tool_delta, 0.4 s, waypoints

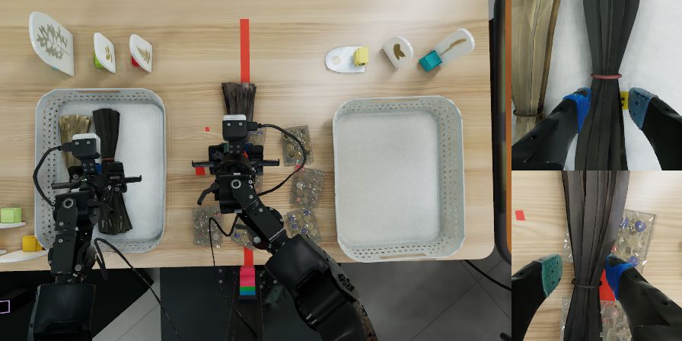R -28 826 49, -2 90 44, 100 2 2, 35. L -301 832 6, -8 93 37, 99 5 9, 33. Camera 855, 1 100 0, 100 -1 0

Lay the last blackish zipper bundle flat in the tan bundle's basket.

R518501461500500500501 L514502460499499501501
